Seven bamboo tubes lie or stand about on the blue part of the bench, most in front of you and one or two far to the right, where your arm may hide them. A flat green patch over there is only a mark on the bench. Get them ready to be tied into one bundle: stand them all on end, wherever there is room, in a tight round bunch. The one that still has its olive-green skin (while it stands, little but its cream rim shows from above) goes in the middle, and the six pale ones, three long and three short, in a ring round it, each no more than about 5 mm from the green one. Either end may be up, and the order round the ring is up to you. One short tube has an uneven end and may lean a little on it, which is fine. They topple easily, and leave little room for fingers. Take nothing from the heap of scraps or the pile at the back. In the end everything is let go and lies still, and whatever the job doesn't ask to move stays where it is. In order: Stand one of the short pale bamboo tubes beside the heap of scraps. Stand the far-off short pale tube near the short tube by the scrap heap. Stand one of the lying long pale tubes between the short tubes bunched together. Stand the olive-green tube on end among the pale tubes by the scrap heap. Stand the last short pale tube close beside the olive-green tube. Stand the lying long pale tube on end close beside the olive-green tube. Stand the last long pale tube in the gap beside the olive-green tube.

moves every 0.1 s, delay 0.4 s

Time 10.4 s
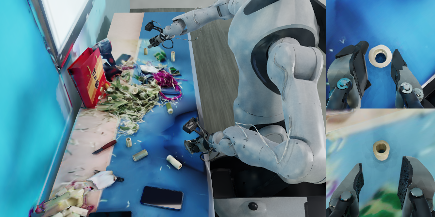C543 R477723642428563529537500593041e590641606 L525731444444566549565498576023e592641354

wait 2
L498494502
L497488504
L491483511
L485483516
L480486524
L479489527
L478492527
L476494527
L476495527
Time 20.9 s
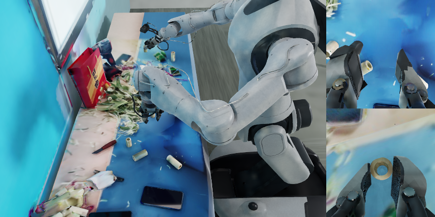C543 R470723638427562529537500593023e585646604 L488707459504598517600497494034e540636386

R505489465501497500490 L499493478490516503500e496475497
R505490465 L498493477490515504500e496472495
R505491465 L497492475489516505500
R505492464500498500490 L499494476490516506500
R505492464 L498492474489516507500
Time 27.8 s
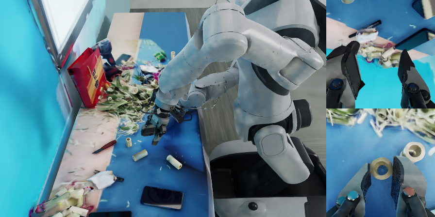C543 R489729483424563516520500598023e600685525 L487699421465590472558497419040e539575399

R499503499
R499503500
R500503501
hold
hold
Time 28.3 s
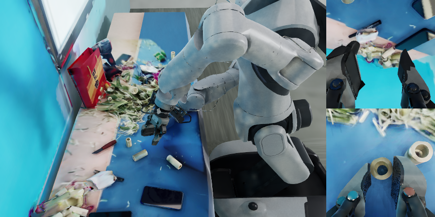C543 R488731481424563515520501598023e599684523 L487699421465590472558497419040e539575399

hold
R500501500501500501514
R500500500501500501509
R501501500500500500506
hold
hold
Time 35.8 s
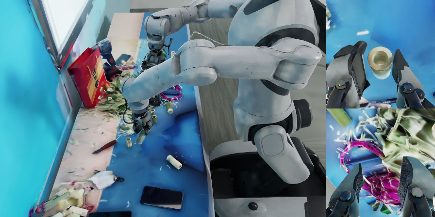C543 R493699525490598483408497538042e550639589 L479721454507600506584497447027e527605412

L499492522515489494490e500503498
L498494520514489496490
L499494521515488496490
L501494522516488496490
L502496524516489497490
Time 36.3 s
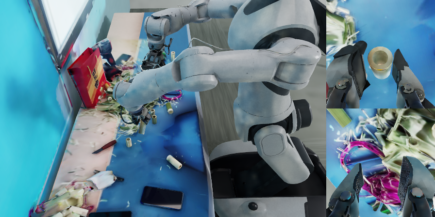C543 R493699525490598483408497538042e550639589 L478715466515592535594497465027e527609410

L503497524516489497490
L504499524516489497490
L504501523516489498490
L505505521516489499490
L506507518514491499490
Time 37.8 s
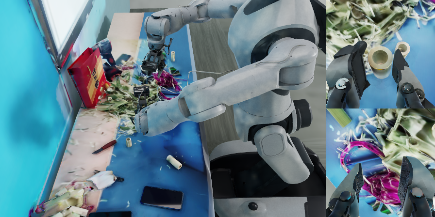C543 R493699525490598483408497538042e550639589 L478715491489548587599499513027e531628399

hold
hold
hold
L504504502
L507508503
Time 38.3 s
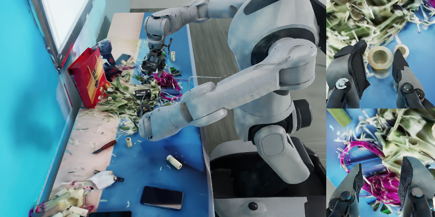C543 R493699525490598483408497538042e550639589 L479717492486544589599499516027e533631399

L509510503
L507508502
L506508501
L505507501
L505507502
L504505501
L503505501
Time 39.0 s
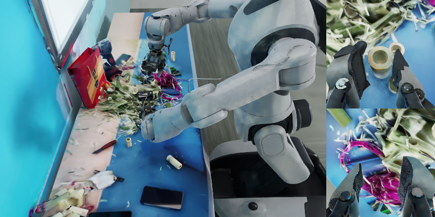C543 R493699525490598483408497538042e550639589 L481720492486543589599499517027e533633399

L502505500
L501504500
L501502500
hold
L502501501
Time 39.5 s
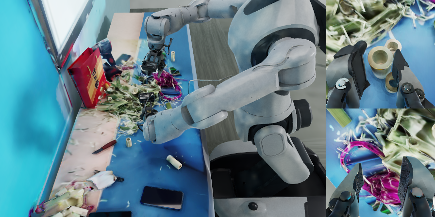C543 R493699525490598483408497538042e550639589 L482722493486543589599499517027e533635400

L502501501
L502501501
L502501501
L502501500
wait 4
L500501500499500500514
L500501500499500500509
L500500500500500500506
hold
hold
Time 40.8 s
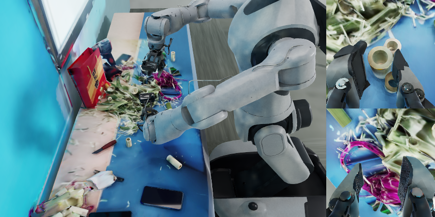C543 R493699525490598483408497538042e550639589 L482723493486544589599499516027e533635400

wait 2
R504503495503497499500 L500496494
R507507490506494498500 L502492487
R512513481508491496500 L501488476497497500500
R514516478511489496500e475483480 L501485470494496500500
R515516477512488497500 L500482467492494498500
R514515476513487498500 L499483467490492497500
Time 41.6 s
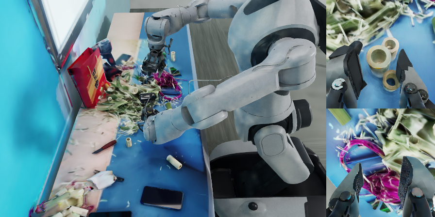C543 R494700525491599485407497536042e548638588 L483722492486544589599499516036e534633398

R515517476513487498500e473482466 L499484467490492497500e513475467
R515517475513487498500 L499485466490492497500e515479469
R514517476513487499500 L497485466491492497500
R515518476513487500500 L497484468491492497500
R516518476513487500500e482488451 L498486466490492497500
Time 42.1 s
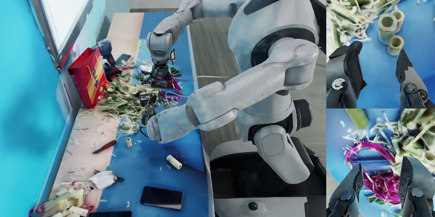C543 R502709515498600506401497515042e537632574 L484716474479558579596498527036e537620384

R514517478512488500500e485489452 L499488468491493496500
R507510485508492501500 L499491480494495498500
R506508489506494501500 L499493484495496498505e510496489
R505509491506494501500 L500494483496496497505e510497489
R507510491505494501500e496489472 L498493484497496498500
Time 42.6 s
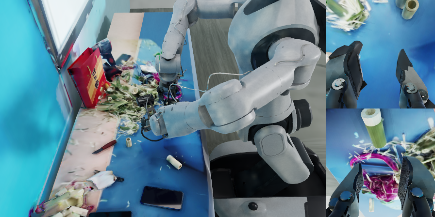C543 R508716506496597525400497496042e528627557 L483711458474571565592498539036e543610373

R506508493504496501500e496484473 L499494488497497498500
R500503496505496502500 L500496490497497499500
R500503496503497501500 L499497491498498499500
R502503496 L500498492498498499500
R502504498502498500500e499485482 L499497492498498499500
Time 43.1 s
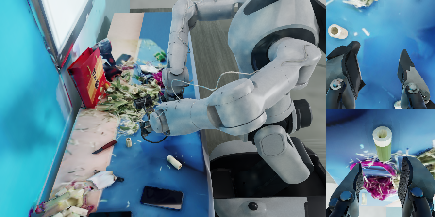C543 R512721501491593535401497484042e526625543 L483708448473578556589498546040e547606368

R501504498502498500500e499481478 L500497493498498499500
R497500498503497502500 L500497493498498499500
R498500498 L500498495
L500499498
Re500492492
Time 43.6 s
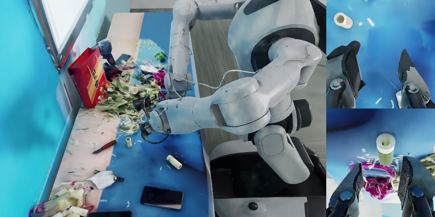C543 R513723500491592537402497481042e525621537 L483707445472581552588499548040e548605367

Re500492492
R498499500
hold
hold
hold
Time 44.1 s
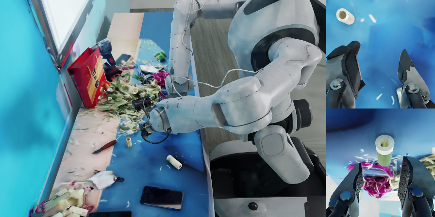C543 R513723500489592539402497480042e525618532 L483707444472581551587499549040e549604367

hold
R499508502 L500498493498498498500
R498516506 L500496486496496497500
R498523510 L498492478494494496500
R499526512e501507493 L499490473492493495500
R499522511e501503492 L498488471491493494500
R498514509 L499488471491493494500
R499507504 L498489470491492494500e508496494
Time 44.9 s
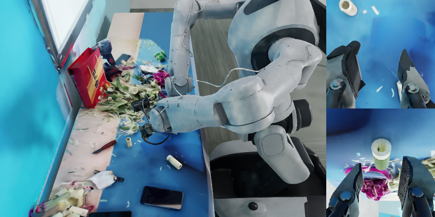C543 R512727501488592538402496479042e525619531 L483706439473585546585498553040e550602366

R501503501 L498490469491492494500e508498494
R500501500500500500492 L497490472493492494500
R500501500500500500492 L497491476494493495500
R501501500500500500484e501496494 L497493481495495496500
R500500500500500500484e501495493 L498496484496496497500
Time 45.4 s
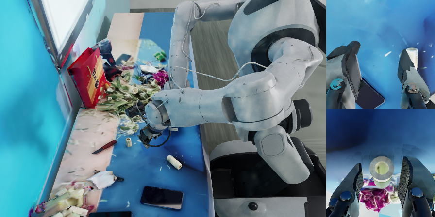C543 R511735505488591539402496480042e526621529 L485702421480594526576498565040e554598364

R499499500501500500484 L498498486497497497500
R500499500500500500484 L499498489497497497500
R500500500500500500492 L499499491498498498500
R500500500500500500492 L498499493498499499500
R500500500500500500492 L499499494498499499500
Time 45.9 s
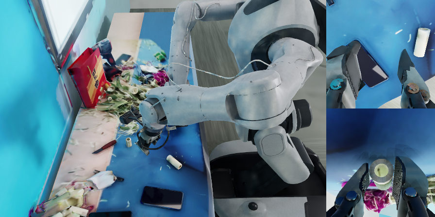C543 R511735505489591539402496480027e526620528 L485699411486598517569497572040e555596363

L499499495498498498500
L499500494498498498500
L498501494e500504499
L499501497e500504498
hold
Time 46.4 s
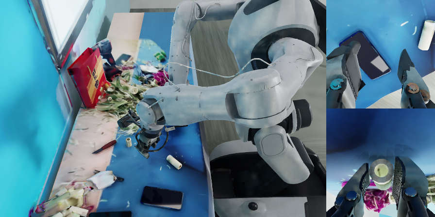C543 R511735505488591539402496480027e526620528 L485699407489599513566497575040e555596363

hold
hold
hold
hold
hold
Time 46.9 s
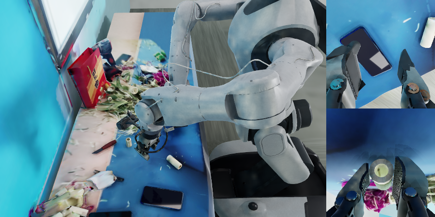C543 R511735505488591539402496480027e526619529 L485699406490599512566498575040e555596363

hold
R500495500499502499490
R500490500497503499490
R499487500493507499490
R500488499489511499490
R498489500487514499490
R498490500487514499490
R498490500486515500490
R499491499486515501490
R498491499486515501490
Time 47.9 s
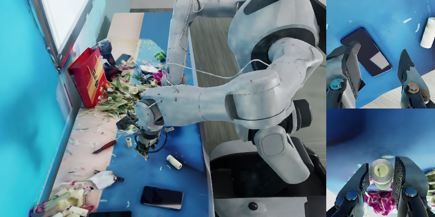C543 R512731504495596527400496494027e525615538 L485699406490599512566498575040e555596363

R498491499486514502490
R497491499486515503490
R497491498486515503490e511505537
R496491498487514504490e512507536
R497493497487514504490
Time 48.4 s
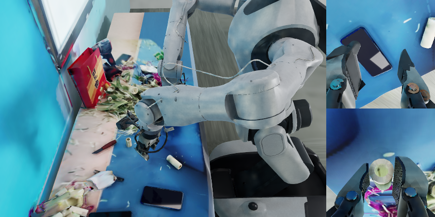C543 R512728502497600506402496518027e526613553 L485699406490599512566498575040e555596363

R498494497487514505490
R498493497487515506490
R498494497487514506490
R497494497488514506490
R497495498489514507490
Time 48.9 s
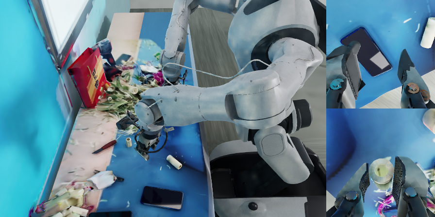C543 R509724498486597482411496546027e532615570 L485699406490599512566498575040e555596363

R497495496489514508490
R498496496489514508490
R497496496490514509490
R497497496491514509490
R498498495491513509490e513529508
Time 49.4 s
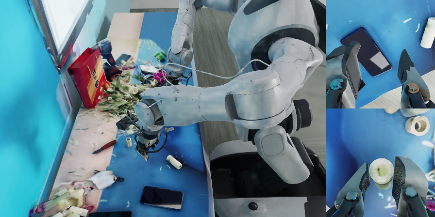C543 R506722495469590469425497566027e537619580 L485699406490599512566498575040e555596363

R498498495491513510490e514532505
R498500495491514510490
R498501494492514510490
R498501494493514510490
R498503493492511509490
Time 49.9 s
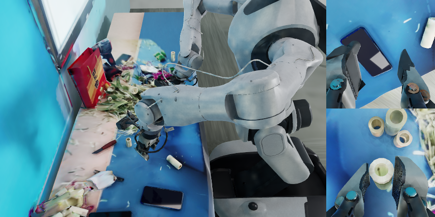C543 R500719492441573466447497585027e544632585 L485699406490599512566498575040e555596363

R501504495497507505490
R500504498499509506490e578583491
R497499497500509507490e578580489
R497507506499516508490e588584477
R495514516499522510490e588575467
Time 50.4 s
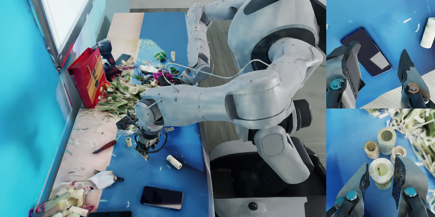C543 R497719489424558470465502594027e553650583 L485699406490599512566498575040e555596363

R499517515498519507490e569554467
R506519508498513502490e546531474
R505510501498505500490
R502502498
hold
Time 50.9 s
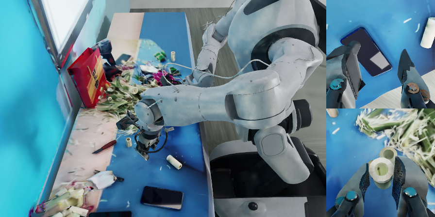C543 R492717488411543483480499598027e573671577 L485699406490599512566498575040e555596363

hold
hold
hold
hold
hold
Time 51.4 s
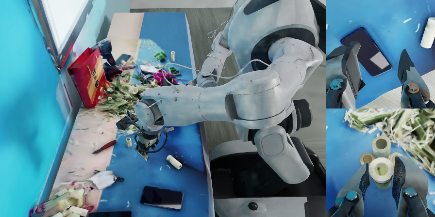C543 R494719488410542486485501599027e583677572 L485699406490599512566498575040e555596363

hold
R496505499
R493508498
R493509499
R494507499e514508488
R495506499e518510486
R498509500
R498508500
R498504500
R499503500e515506489
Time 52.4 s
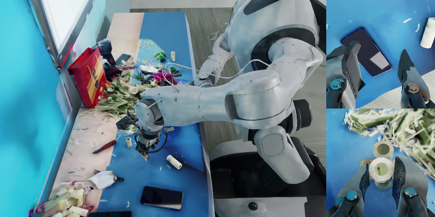C543 R490722487410541485484500599027e584679569 L485699406490599512566498575040e555596363

R499504500e518507487
R502506501
R501503501
hold
hold
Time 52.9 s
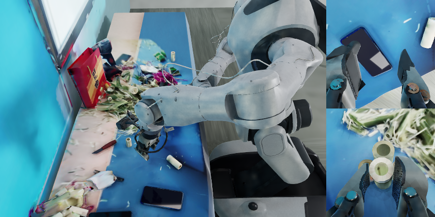C543 R489724487410542485484501599027e589681565 L485699406490599512566498575040e555596363

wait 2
R500500500501500500514
R500500500501500500508
R500500500500500500505
Re506502496
Re506502496
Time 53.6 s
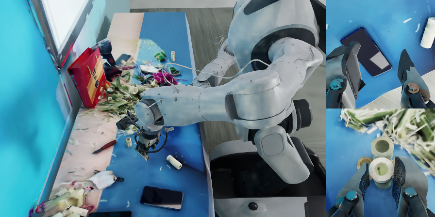C543 R489725487410542486485500599029e592682563 L485699406490599512566498575040e555596363

hold
hold
hold
hold
R500492499
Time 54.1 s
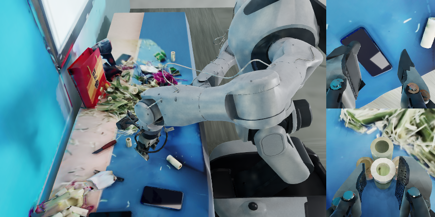C543 R489725487410542486485500599035e592683563 L485699406490599512566498575040e555596363

R500483500
R497474495500500500500
R495472492e500503489
R490478481500500498500e498507475
R488488474499501495500
R484494467499500496500
R482497466500500497500e484504460
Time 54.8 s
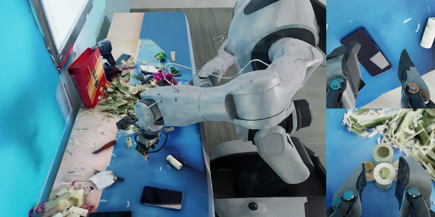C543 R489718486411543486484499599035e590683560 L485699406490599512566498575040e555596363

R482501466501500496504e487503457
R483503465500500494500
R482503466500500495505
R481503467500500496500
R483505468500500496500e486492461
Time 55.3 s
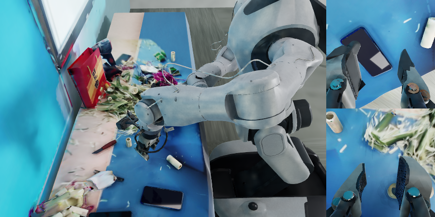C543 R482716471415551487485499599035e584685545 L485699406490599512566498575040e555596363

R485504471500500496500e489491464
R490504478500500497500
R490502483500500498500
R491503487500500498500
R492502488
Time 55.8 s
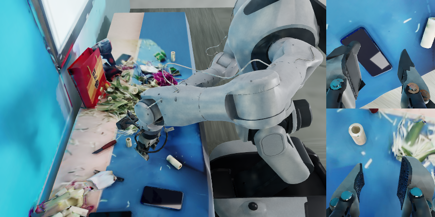C543 R475719457419558488485499599040e577683529 L485699406490599512566498575040e555596363

R493502490500500499500
R494502492
R495500495
R496501495500500499500
R495502495
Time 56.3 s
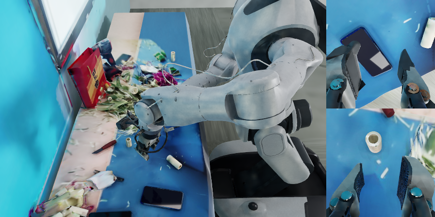C543 R472722450422561488485500599040e573679520 L485699406490599512566498575040e555596363

R494501494
R496500496501500499500
R498499498
R498498499
hold
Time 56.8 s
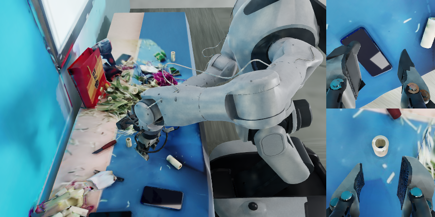C543 R470723447423562488485500599040e570677517 L485699406490599512566498575040e555596363

hold
hold
hold
hold
hold
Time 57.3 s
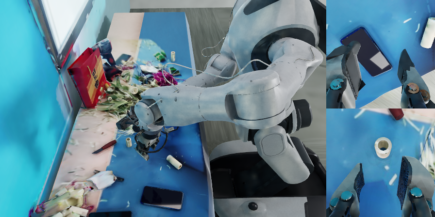C543 R469723446424563489485499599040e569676515 L485699406490599512566498575040e555596363

R494506499
R489512499
R488515499
R490512498
R492509498
R494507498e490495500
R494507499e490495502
R495504501
R496505502
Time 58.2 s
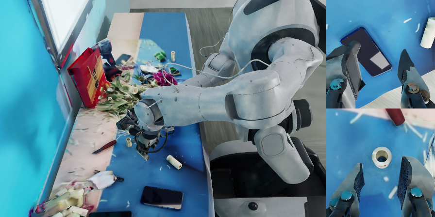C543 R464728446423563489485499599040e566674513 L485699406490599512566498575040e555596363

R496505500
R495506499
R496504499
R499502500499500500492e495498503
R500500499499500500492e496500504
